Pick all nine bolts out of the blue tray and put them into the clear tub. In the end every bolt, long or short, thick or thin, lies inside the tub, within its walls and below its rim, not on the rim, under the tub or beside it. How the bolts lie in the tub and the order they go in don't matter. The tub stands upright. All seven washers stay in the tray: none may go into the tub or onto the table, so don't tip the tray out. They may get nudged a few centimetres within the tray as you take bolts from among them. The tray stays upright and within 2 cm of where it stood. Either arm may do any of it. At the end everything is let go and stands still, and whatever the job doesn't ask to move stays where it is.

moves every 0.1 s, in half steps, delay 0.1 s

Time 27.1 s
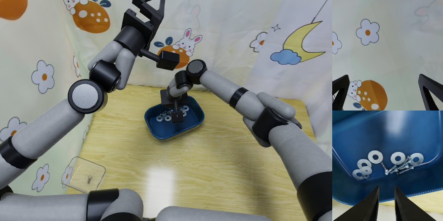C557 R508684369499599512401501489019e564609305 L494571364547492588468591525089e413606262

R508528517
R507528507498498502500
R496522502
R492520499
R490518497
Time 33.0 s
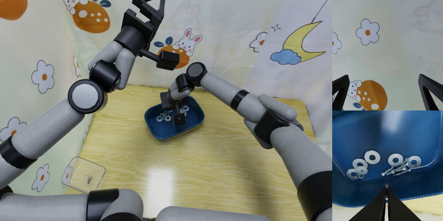C557 R505686366495599514402498482003e566611305 L494571364547492588468591525089e413606262

R450504449497510506498
R450506449495510507498
R446504449495510507498
R446502447497510506498
R446504445497508506498
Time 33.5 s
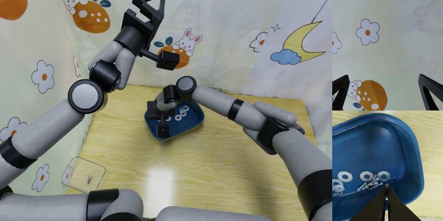C557 R493686356491599513401492490003e569615303 L494571364547492588468591525089e413606262

R446504445495508507498
R444504446495510507498
R440500444497508508498
R438500442497506508498
R440502446497508508498
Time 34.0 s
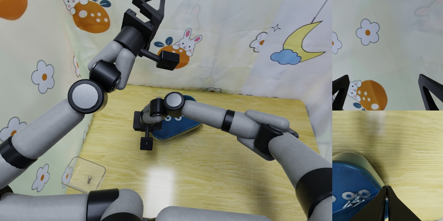C557 R479687343486598512401486500003e567620302 L494571364547492588468591525089e413606262

R440502446495510507498
R440500444497508506498
R440498446497508508498
R440500446497508508498
R442500448497508506498
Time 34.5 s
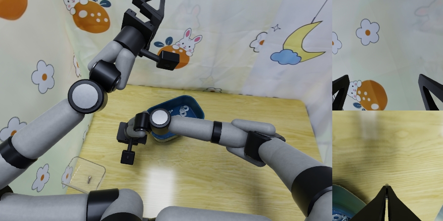C557 R465688330482598511402480510003e562626301 L494571364547492588468591525089e413606262

R440500444499506506498e463510496
R438498444499508508498e461508496
R438496446497508508498
R436496448497508510498
R438500450499508508498
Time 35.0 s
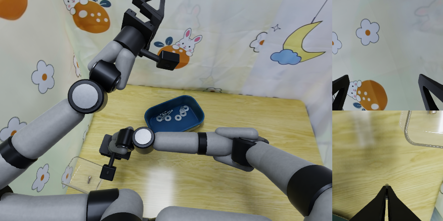C557 R452688317478597510405476519003e553630299 L494571364547492588468591525089e413606262

R440502448499508508498
R438498450497510508498
R437504452497510508498
R437510454497508510498
R459506472499504508498
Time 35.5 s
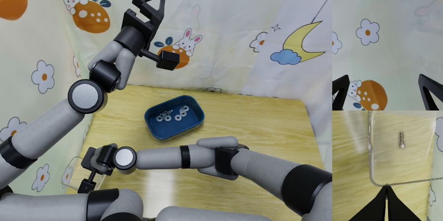C557 R438690306474596510408472528003e542634295 L494571364547492588468591525089e413606262

R468516483501504506498
R469528491500506504498
R468534483498504504498
R477512490
R482508498
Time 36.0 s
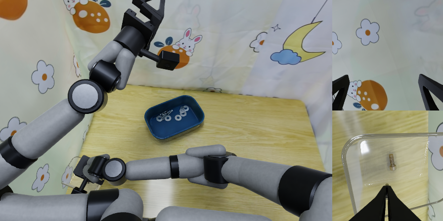C557 R432696301472595510410470532003e536637291 L494571364547492588468591525089e413606262

R486514501
R488522499
R490518497
R488510497
R488506499e495514488
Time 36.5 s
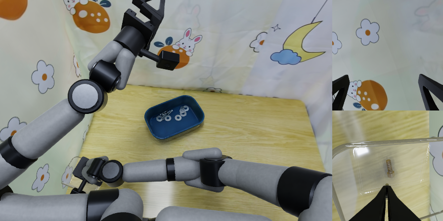C557 R429700302472595511411470534003e533639289 L494571364547492588468591525089e413606262

R490506499e497516488
R494508497
R496510500
R496510502
R494502501500498502514
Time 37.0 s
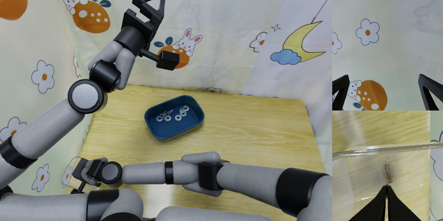C557 R428702302471595511411469533003e532641287 L494571364547492588468591525089e413606262

R494498499500498502512
R494496501502498502509
R494496501
R496498500
hold
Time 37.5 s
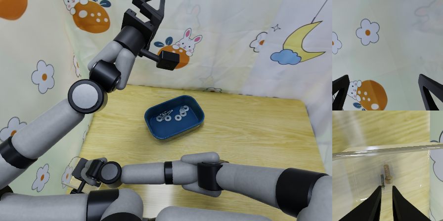C557 R428702302471595511411469533014e532641287 L494571364547492588468591525089e413606262

hold
hold
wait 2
R510472501
R522444500
R537436510500504500500
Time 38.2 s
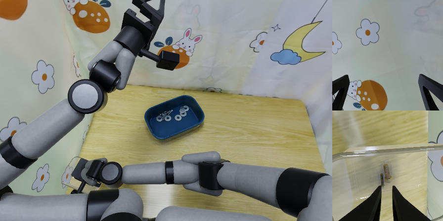C557 R428699301470595512410468531014e533640288 L494571364547492588468591525089e413606262

R549450525500510498500
R562478538500512496500
R565490544500512496500
R563496550500512496500
R562496550500512496500
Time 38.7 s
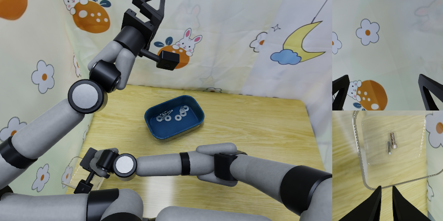C557 R439689307470594515413466535014e544638293 L494571364547492588468591525089e413606262

R562498550500512496500
R561498548500512496500
R562498550502512496500
R562496550502512498500
R561496548500512498500
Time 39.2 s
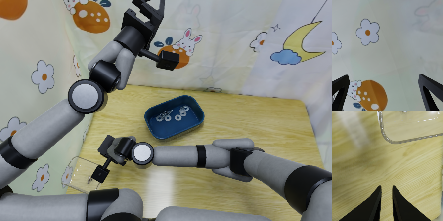C557 R452688319473594519415467541014e555637295 L494571364547492588468591525089e413606262

R560496550500512498500
R559496548502510498500
R557494546502510500500e543478508
R557494548502510500500e541478506
R558490552502510500500
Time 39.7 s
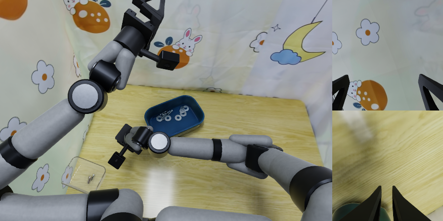C557 R466688330476594523418467547014e566634296 L494571364547492588468591525089e413606262

R556490553502510500500
R555492547502510500500
R555492547502510500500
R555492549502510500500
R555492549502510500500
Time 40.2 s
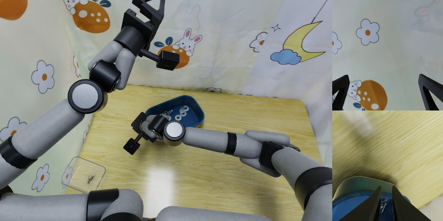C557 R478687341478594527422467553014e574631296 L494571364547492588468591525089e413606262

R555490549502510500500
R555490549502510500500
R555490549502510500500
R555492547502510500500
R555492549502510500500
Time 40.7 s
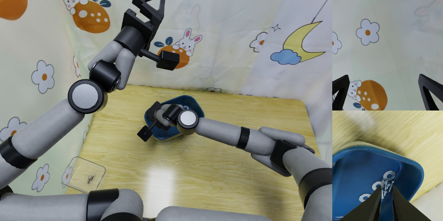C557 R492685353481593531426466558014e581629295 L494571364547492588468591525089e413606262

R558492550502510500500
R560492550502510500500
R558496550502510500500
R553500549502510500500
R534502533500508500500
